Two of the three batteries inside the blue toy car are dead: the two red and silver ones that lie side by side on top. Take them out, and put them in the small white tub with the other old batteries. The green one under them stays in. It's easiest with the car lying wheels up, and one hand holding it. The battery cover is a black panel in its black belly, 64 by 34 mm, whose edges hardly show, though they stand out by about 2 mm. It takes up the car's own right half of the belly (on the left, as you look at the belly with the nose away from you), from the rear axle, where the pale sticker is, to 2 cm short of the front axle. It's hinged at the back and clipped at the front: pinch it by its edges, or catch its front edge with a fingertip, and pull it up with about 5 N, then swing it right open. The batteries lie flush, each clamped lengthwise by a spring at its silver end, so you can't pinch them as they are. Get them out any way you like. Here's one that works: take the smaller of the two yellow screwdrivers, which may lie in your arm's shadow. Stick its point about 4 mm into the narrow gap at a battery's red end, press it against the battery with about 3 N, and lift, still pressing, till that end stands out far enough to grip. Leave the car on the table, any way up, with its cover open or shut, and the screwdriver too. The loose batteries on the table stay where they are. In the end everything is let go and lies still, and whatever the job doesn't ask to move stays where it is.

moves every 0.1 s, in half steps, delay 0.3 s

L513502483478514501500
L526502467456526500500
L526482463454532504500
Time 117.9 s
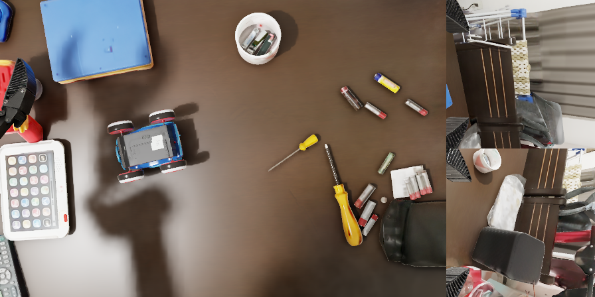C586 R574645276472558577594499535106e579635156 L409647287521529593598497479105e424638153

L528484465452532502500e365450567
L528488465450532502500e366434580
L528490463452534504500
L528494463452534504500
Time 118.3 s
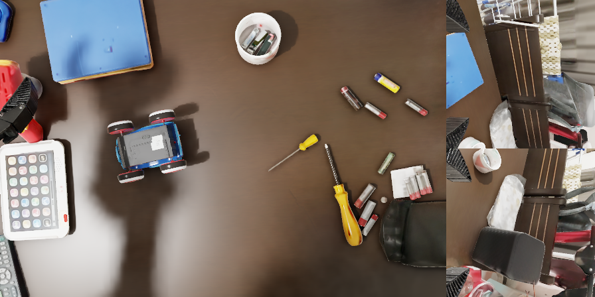C586 R574645276472558577594499535106e579635156 L415647278540559571591485461105e405631162

L530500463450532504500
L532508466457532512500
L530518459457532518500e426358580
L532528466469530529500
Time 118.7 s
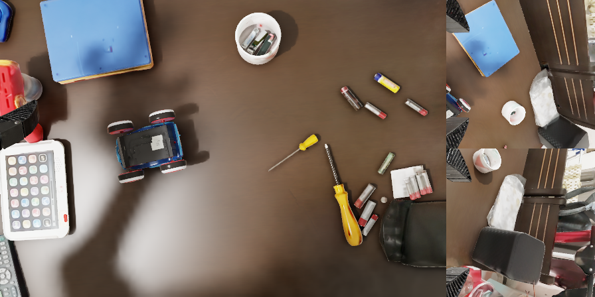C586 R574645276472558577594499535106e579635156 L422647270551578537580472447105e385612178

L542540470478532533500
L556550469488536539500
L557560473496536546500
L561564471500538546500
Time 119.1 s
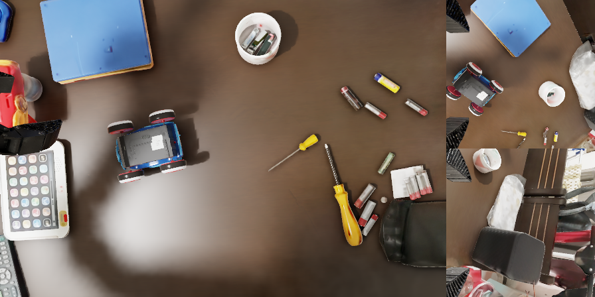C586 R574645276472558577594499535106e579635156 L430652264543590511573473438105e377594193

L559566471502540546500
L546564470505542528500
L532560469505546512500
L512558465506550494500e471468473
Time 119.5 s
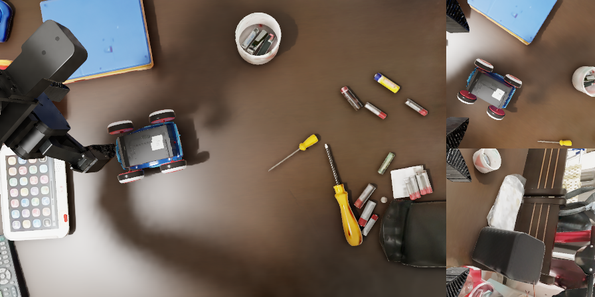C586 R574645276472558577594499535106e579635156 L443667258512599504557496418105e382586209

L506558456501554480500e449456443
L490566465501536486500
L503580474498518494500
L507552486498506498500
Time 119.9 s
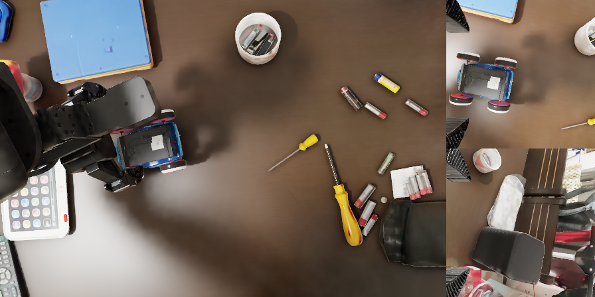C586 R574645276472558577594499535106e579635156 L446678253519598504527498404105e382584210

L500520492
hold
hold
hold
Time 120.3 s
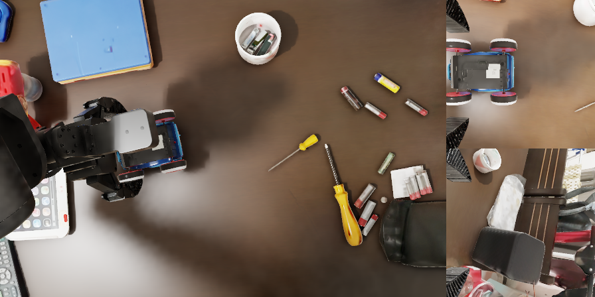C586 R574645276472558577594499535106e579635156 L447687250521598502522497402105e380585207

L504522504502500498495
L508546506504500496495
L508560500504498498490
L508562496502498500492
L512562499500500500490
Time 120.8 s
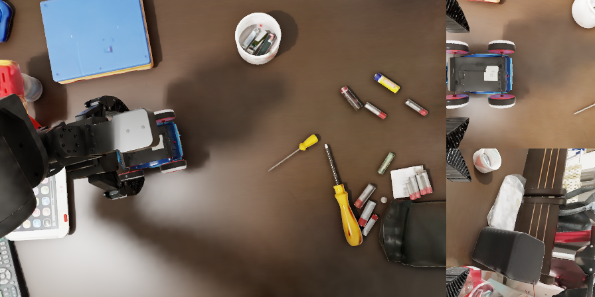C586 R574645276472558577594499535106e579635156 L448690252522597504522499402103e381586207

L510560498498500500493
L508546498
L504532500
L502516500502500500460
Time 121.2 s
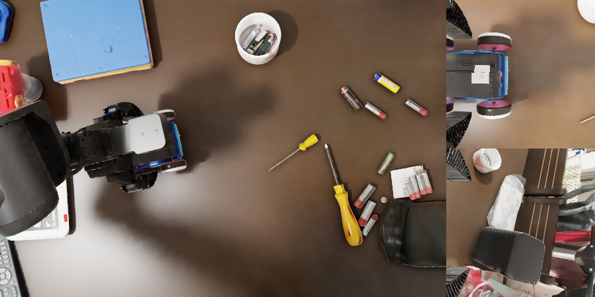C586 R574645276472558577594499535106e579635156 L450702252523597505523499403092e384592209

L498506500502500500460e500510494
L498502498500502500460
L500500498500500500460
L500500500500500500460
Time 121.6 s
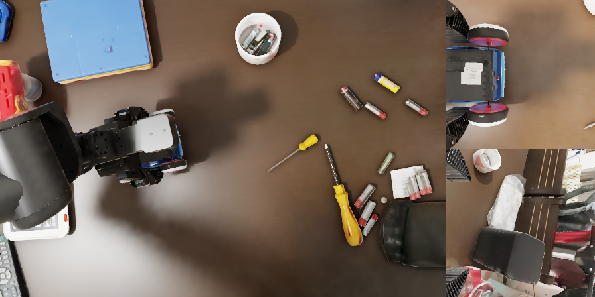C586 R574645276472558577594499535106e579635156 L451706252523597505523500403076e385595209

L500500500500500500460
hold
hold
hold
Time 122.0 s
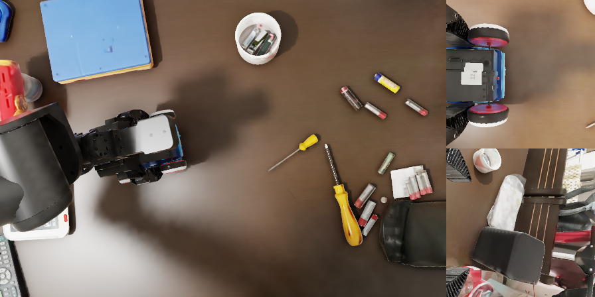C586 R574645276472558577594499535106e579635156 L451706252523597505523500403076e385595209

hold
L504484500500498500490
L510466500500494500490
L540456506500478500490
L566456511502464500490
L592472508502456496490
Re514494495 L600490507500450496490
Re516492495 L598500507498446498490
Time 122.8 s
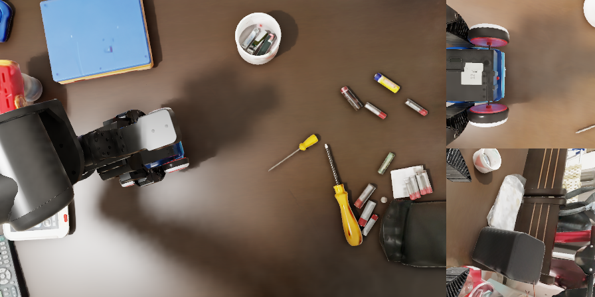C586 R574645276472558577594499535106e580635156 L458699252520598509542500409076e390601210

R506500498 L598502505498446496490
L590506504498446496490
L586512500498450498490
R457504518491486514500 L566526499498464498490
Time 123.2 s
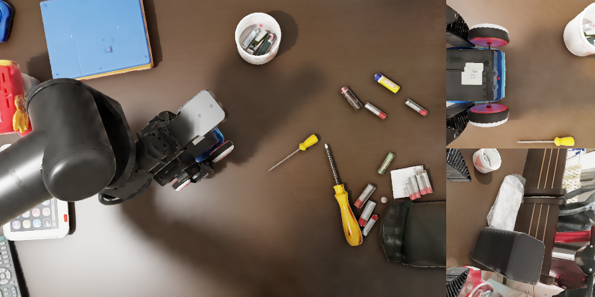C586 R574645276472558577594498535106e581635156 L477698254515597517572501431076e403615211

R414510536483472527500 L550540496498478498490
R399506549478472531500 L518536499500490500490
R403506549472480531500e519502635 L506524498
R409504550471492527500 L500510500500500500514
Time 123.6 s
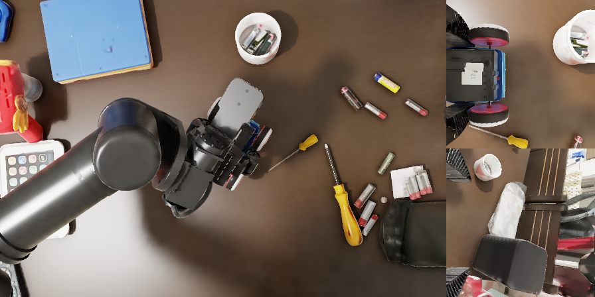C586 R563647280457560567588514545106e584635167 L489704254512597520586499449076e413624209

R450500536477502511500 L500504502500500500513
R450506534463512510500e567448599 L502500500500500500512
R434508539447524511500e546446630 L500500502500500500506
R414508546431532515500e547430642
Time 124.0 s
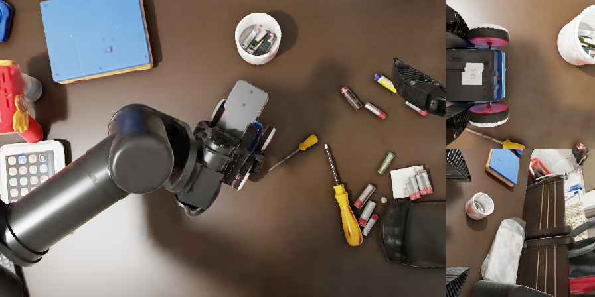C586 R548649287444562555582532547106e590634185 L489706254512597519586499449084e415625208

R400508537421540514500e541428638 L496470496
R403518525409548512500e522436633 L494442490
R408538498404554501500e505452610 L494428490512500493500e464502466
R413560468402556491500e488470588 L492428490527500485500e443504441
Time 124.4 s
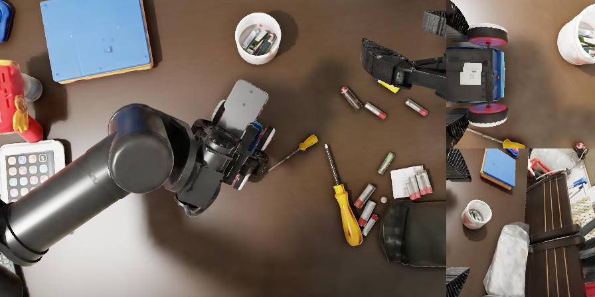C586 R535649294443565550582544535106e594629197 L489703253512597519586499450088e412625206

R416578426411550478500e471492555 L489456479539500476467
R415582396427542470500e457512528 L493476476548500470467
R410566381453528470500 L492490466548502470460
R409542393475518475500 L496492460548502468460
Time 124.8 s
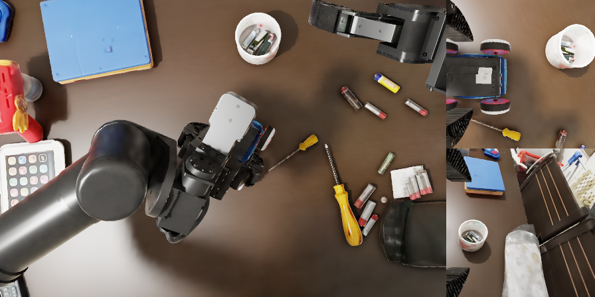C586 R522655292460585535588546489106e593625208 L487691253523588541587500450075e401623194

R428534408481518471500e531412600 L494500460546502470460
R436538407484518467500e503384638 L494508458543502472467
R439542403482520463500e448366662 L492516464541500474480
R439548395480522461500e390358667 L488526467539500476491
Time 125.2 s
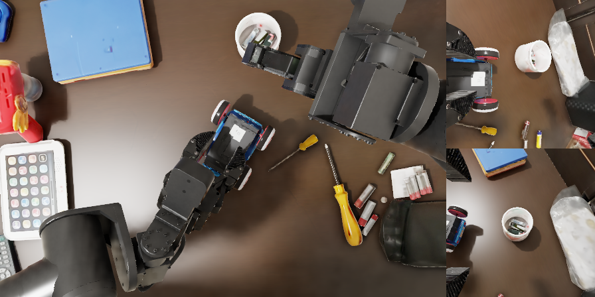C586 R507663275478595523590529468106e589621217 L486688251539563567587500450030e390621175

R451556403484522461500e363388636 L489528473541500476500e547540446
R466562416490520461500e353422593 L491526480541500476500e570556457
R483564441495508474500e396470541 L489524485521498487500
R486560459499500488500 L490518496
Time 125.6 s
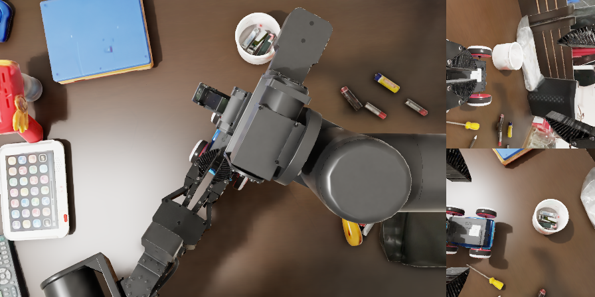C586 R492670258495599513588510453106e580605237 L485688247549529582586499449011e391622163

R501538476498502494500
R503516484
R506504494
R506504496
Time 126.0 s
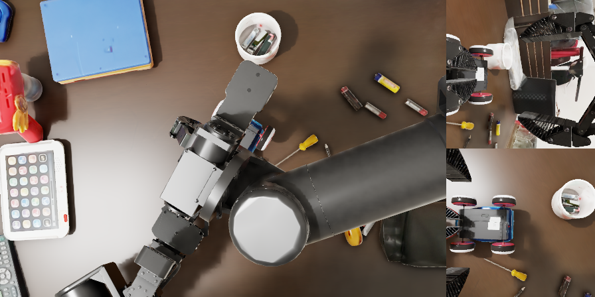C586 R488680250507599512587500450106e564600246 L484691245549518585587499450010e398627159

R506504496
R506502494
R504502494
R504502496
hold
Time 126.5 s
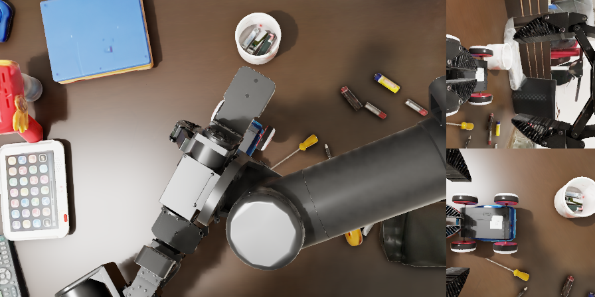C586 R488680250507599512586500450106e563600245 L484691245549518585587499450010e398627159

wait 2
L500506500
L502512500
L502512500
L500510500
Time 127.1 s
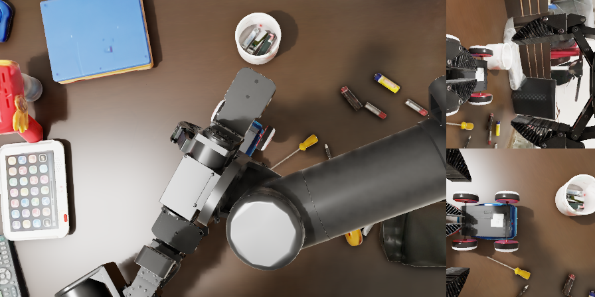C586 R489680249507599511586499450106e563600245 L484691245550518585587499450010e398628159

L500510500
L502512502
L502512502
L500508500
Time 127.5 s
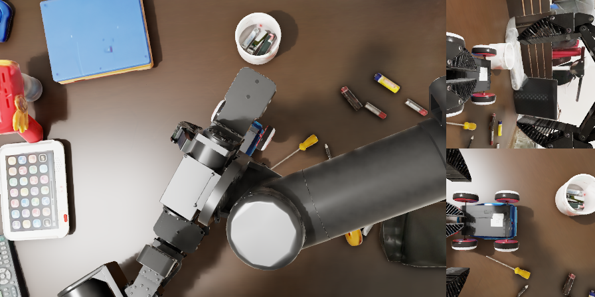C586 R489680249507599511586499450106e563600245 L484693245549518585587499450010e399629159

L498504500
hold
hold
L496502496504500498500
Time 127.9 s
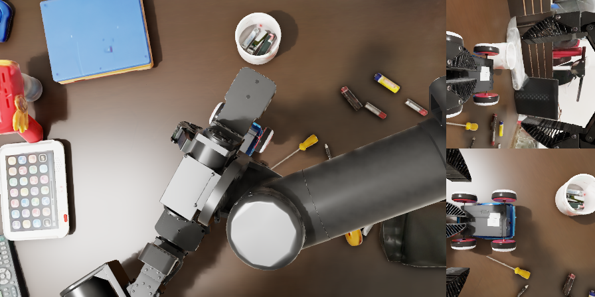C586 R489680249508599511586499450106e563600245 L484694246550518585587499450010e401629159

L494502492510500494500
L494506490508500494500
L492510492504500498500
L492510494
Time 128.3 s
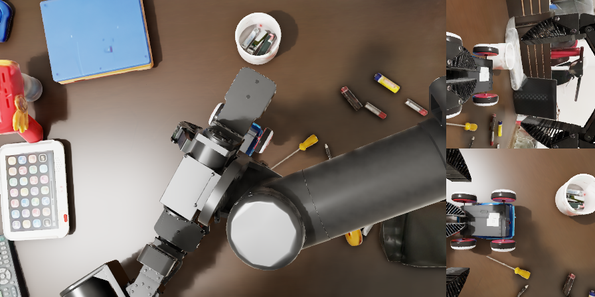C586 R489680249508599511586499450106e563600245 L484694245550514586586499450010e402630159

L496510494
L498510492
L496510492
L494512492
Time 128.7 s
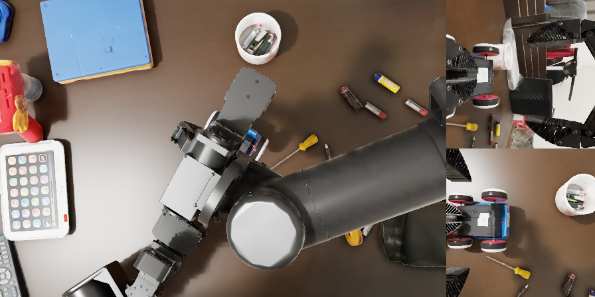C586 R489680249508599511586499450106e563600245 L483696244550511586586499450010e404632159

L494514492
L500500500500500500500
L500500500
hold
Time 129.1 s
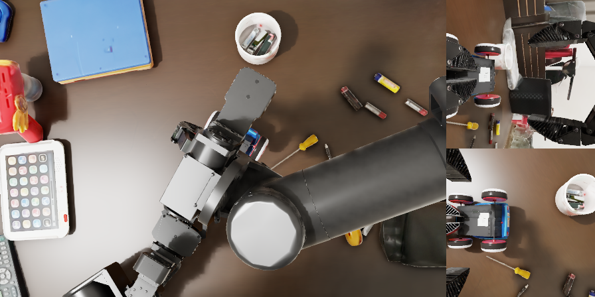C586 R489680249508599511586499450106e563600245 L482696243550510586586499450010e405632159

hold
hold
R496512498502500500493 L494496492
R492524494504498498493 L491492486
